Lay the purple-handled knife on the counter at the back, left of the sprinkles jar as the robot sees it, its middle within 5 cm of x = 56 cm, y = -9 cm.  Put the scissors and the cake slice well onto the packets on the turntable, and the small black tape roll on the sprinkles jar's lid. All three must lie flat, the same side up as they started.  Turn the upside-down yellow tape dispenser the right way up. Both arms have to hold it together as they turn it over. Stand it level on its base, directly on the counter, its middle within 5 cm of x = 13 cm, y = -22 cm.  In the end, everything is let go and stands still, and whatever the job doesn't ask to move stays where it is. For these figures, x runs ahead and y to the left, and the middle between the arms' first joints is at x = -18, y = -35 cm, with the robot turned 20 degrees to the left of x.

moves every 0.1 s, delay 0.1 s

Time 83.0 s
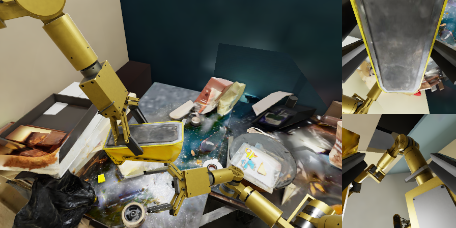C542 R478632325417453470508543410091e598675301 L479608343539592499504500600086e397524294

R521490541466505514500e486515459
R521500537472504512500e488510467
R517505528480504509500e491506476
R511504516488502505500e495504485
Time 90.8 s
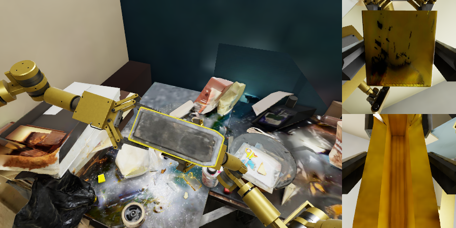C542 R495593336430434473468563430078e595672305 L490594339593508463533436570079e346581334

R508502496517502494490 L508501494517503495490
R508502497517502494490 L508502496517502494490
R507503497517502493490 L508502496517502494490e507492502
R508503498517502493490 L508503496517502495490e509488502
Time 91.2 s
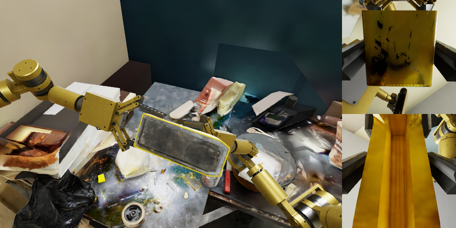C542 R498594333423450460473582450078e602665317 L493595337592509462528417549079e348581336

R509504499517502494490 L509504498517502495490
R508504500517502494490 L508504498516502495490
R508504501517501494490 L508505499517502495490e507495502
R508504502517501494490 L508504499517502494490e507492502
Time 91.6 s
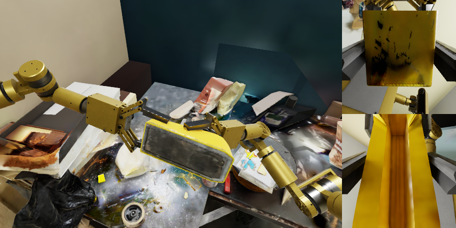C542 R501596332419469451479595475078e609656326 L497597336592511462521405524079e351580337

R508505503517502493490 L508505500517501495490
R508505503517502493490 L508506501516501495490
R508505504516501494490 L508505502516501494490
R508505505516501494490 L508506501516501494490e505496502
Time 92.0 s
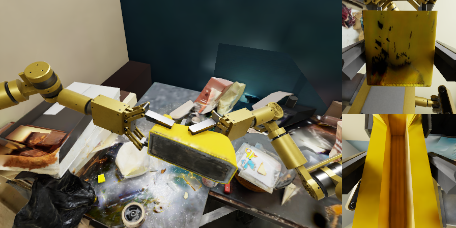C542 R505599333416491447488599501078e613644334 L500599337592512464512401498079e353578338

R508505505517501494490 L508506501517500494490e506492500
R509505505518500494490 L508506503517500495490
R509505506517500494490 L507506503517501495490
R508505506517501494490 L507506503517500495490
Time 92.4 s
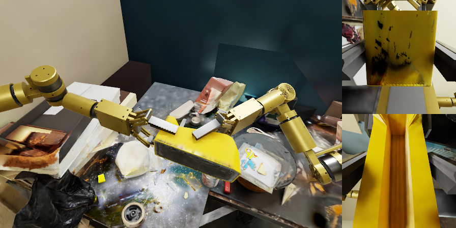C542 R509602334416513447498596527078e617632340 L504601338593513466503404472079e355578339

R508506506517501494490 L507506503517500495490e504497501
R508506506517501494490 L507506503517500495490e506495502
R508506507517501495490 L508507504517500495490
R508506507517500495490 L507507504516500495490
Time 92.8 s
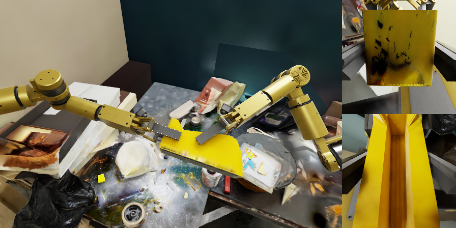C542 R512605336418533454506586551078e619621343 L507604340594513470495415447079e356579340

R508506508517500495490 L507507504517500495490
R507505507517500495490 L506506504517500496490e505497502
R504503504510500497490 L504503502510501498490e506490500
R504502504509501498490 L504503502509501498490
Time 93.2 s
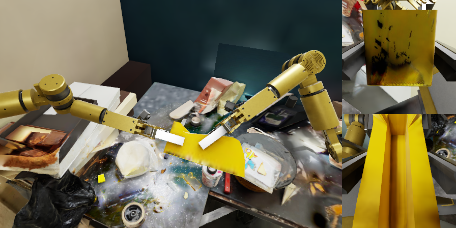C542 R514608339421548462511572569078e621613344 L509606342595513472490429430079e357581341

R505505506513501497490 L505505503513500497490
R504504505510500497490 L504504502510500497490
R504503505509500497490 L503503502509500497490e503495500
R504503505511500497490 L503504503511500497490e504493500
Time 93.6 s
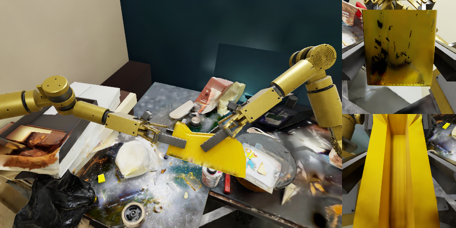C542 R516610340423556470514561578078e622610344 L511608343596513475487440421079e358581341

R504503505511500498490 L503504503511500498490
R503502503507500499490 L502502501507500499490
R503502503506501498490 L502502500506500499490
R503503504508501498490 L503502502508500498490
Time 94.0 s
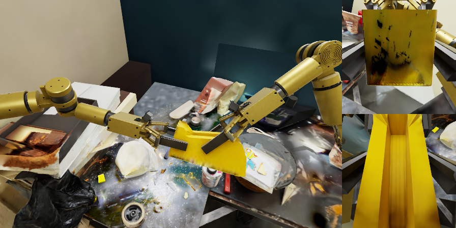C542 R518611342425563479515548587078e624606344 L512609345596514477486454413079e359580341

R503502503509500498490 L503502502508500498490e504496500
R503503503508500498490 L502502502508500498490e504493500
R502501503505500499490 L501502501505500499490
R502501503505500499490 L501502501505500499490
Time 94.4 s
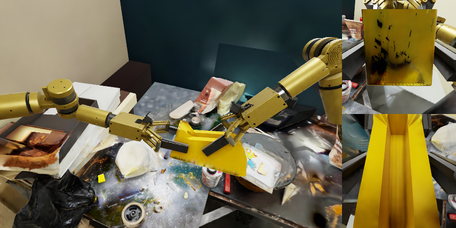C542 R519612343427567486517538591078e625604344 L513610345597513478484464408079e360580342

R502502503506500499490 L502502501506500499490
R502502502506501499490 L502501501506501499490
R502502502506501499490 L501501501506501499490e504495500
R502501503506500499490 L501501501506500499490e503493499
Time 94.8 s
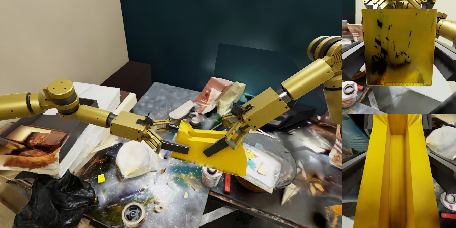C542 R519613344428569492518529594078e626603344 L514611346597513479483472405079e360580342

R502501503505500499490 L501502501505500499490
R501501501
R501501502504500499490 L501500500504500499490
R502502503506500499490 L502501501506500499490e503495500
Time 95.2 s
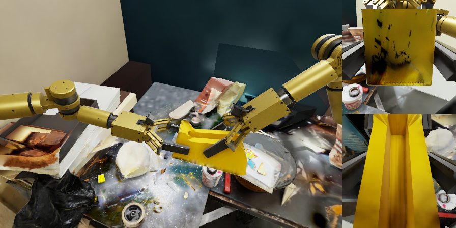C542 R520613344429570496518524595078e626602344 L514611346597513480483478404079e361579342

R502501502507500499490 L501501501506500499490e503495500
R502502502507500498490 L501502500507501499490
R501501502507500499490 L501501501507501499490
R501500502505500499490 L501501501505500499490
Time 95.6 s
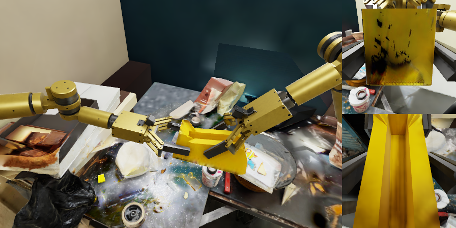C542 R520614345431572504519513597078e627599344 L515612347597514480482489402079e361579342

R502501502507501498490 L501501500507500498490
R501501503511501498490 L501501500511501498490e502498500
R501501501507500499490 L500500500507501499490e504494499
hold
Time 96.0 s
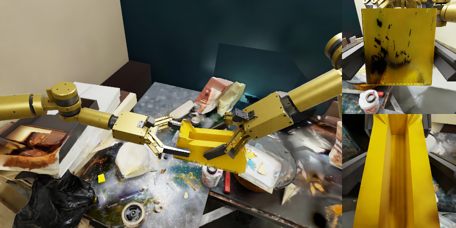C542 R521614346432573512520503598078e627598343 L515612347597513481481499402079e361579342

hold
hold
hold
L500500500500500500514
L500500500500500500512
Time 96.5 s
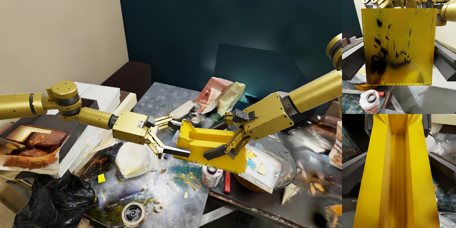C542 R521615346432573512519502598078e627597343 L515612347597513481481500402080e362578342

L500500499500500500510
hold
hold
hold
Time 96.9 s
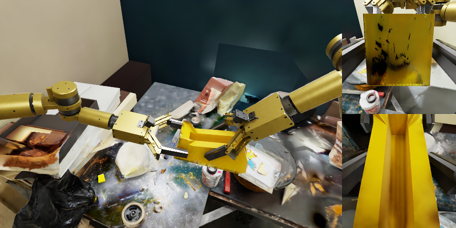C542 R521615346433573512519501598078e627598343 L515612347597513481481500402089e361577341

hold
L498495501
L497490501
L492481502
L487475502
L482470504
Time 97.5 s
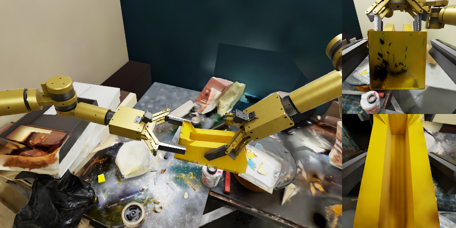C542 R521615346433573512519501598078e627598343 L512605347597513481481500402089e359573339

L479468505
L480472505
L483478505
L491488503
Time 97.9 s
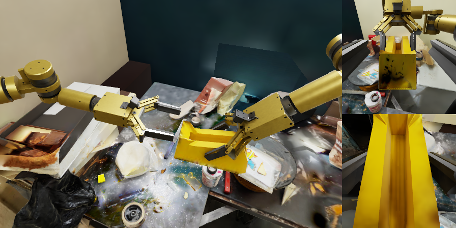C542 R521615346433573512519501598078e627598343 L505595348597513481481500402089e354568334

L498496502
hold
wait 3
R497506503499501500490e499502500
R488523510497505498490e495509501
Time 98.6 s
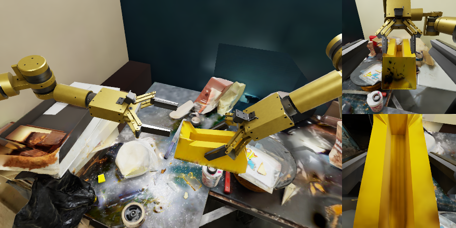C542 R521616346433573512520502598078e626599343 L503592349597513481481500402089e353567332

R479547517495510496490e489517501
R472568519495512495490e486526501
R471587518495513494490e484533500
R472599512496512494490e483537498
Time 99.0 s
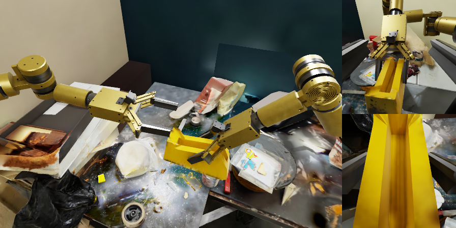C542 R510643357440578520539507592078e622608343 L503592349597513481481500402089e353567332

R474604503498509494490e482539496
R478603493500506495490e482539494
R481596481502503496490e484537492
R485584473502500497490e485532491
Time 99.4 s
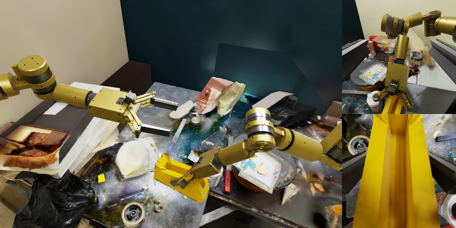C542 R500685357449581528551503586078e615623341 L503592349597513481481500402089e353567332

R487567470502497499490e488526492
R491548473502497499490e492520493
R496529481501497499490e494512495
R497510490e499504498
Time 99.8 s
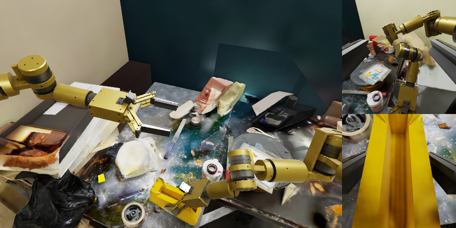C542 R496706347448581528548500588078e611631339 L503592349597513481481500402089e353567332

R500502499
hold
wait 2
R500505499
R501511499
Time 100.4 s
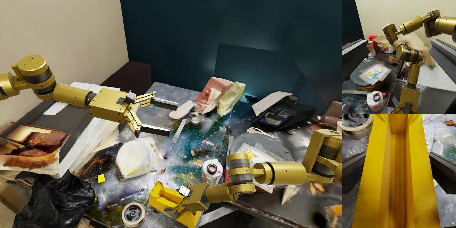C542 R496707347448581528548500588078e611633338 L503592349597513481481500402089e353567332

R502512498
R502509499
R501507499
R501506499
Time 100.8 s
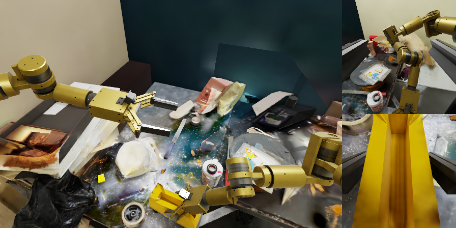C542 R496711346448581528548500588078e612635338 L503592349597513481481500402089e353567332

R500505500
R501506500
R501505500
R501505499
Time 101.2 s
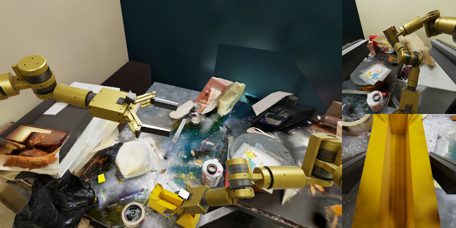C542 R495711347447580528548501588078e612636337 L503592349597513481481500402089e353567332

R501504499500500500514
R501503499500499500514
R502503499500499500511
R502501500
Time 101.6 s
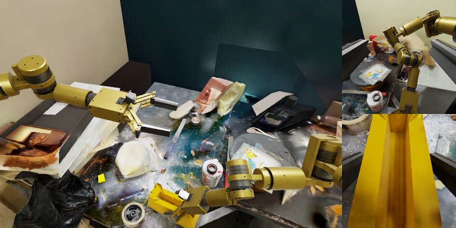C542 R495712347447580528547500588090e612636337 L503592349597513481481500402089e353567332

R502502500
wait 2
R502494499
R504488498
R507475497
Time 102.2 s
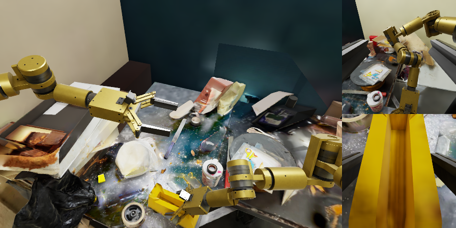C542 R496711346447580528547500588090e613634338 L503592349597513481481500402089e353567332

R510465496
R512455496
R515450495
R514456497
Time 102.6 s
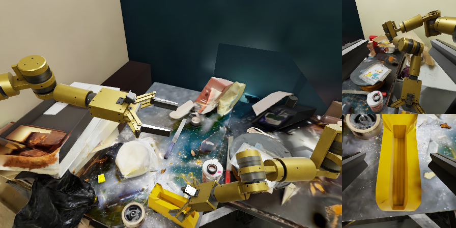C542 R502693342447580527547501588090e615625341 L503592349597513481481500402089e353567332

R512463498
R506480499e502480504
R501494501e500489502
hold
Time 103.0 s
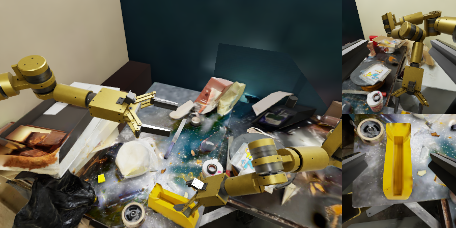C542 R505684342447580528547500588090e617617343 L503592349597513481481500402089e353567332

hold
hold
hold
hold
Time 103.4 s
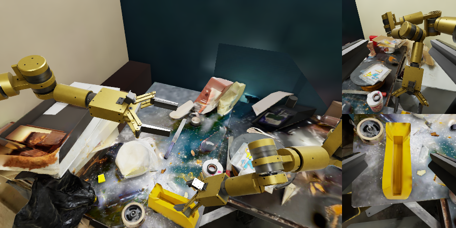C542 R505684342447580528547500588090e617617343 L503592349597513481481500402089e353567332

hold
hold
hold
hold
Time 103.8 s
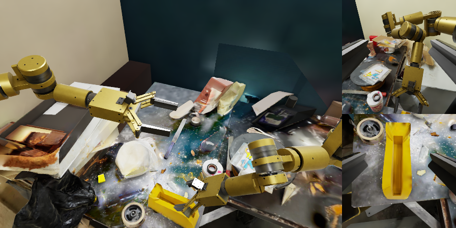C542 R505684342447580528547500588090e617617343 L503592349597513481481500402089e353567332

hold
hold
hold
hold
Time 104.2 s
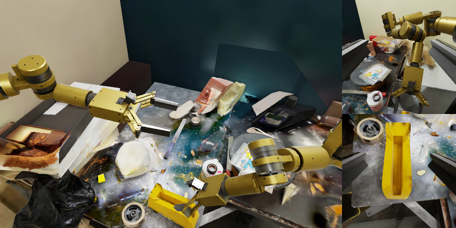C542 R505684342447580528547500588090e617617343 L503592349597513481481500402089e353567332

done
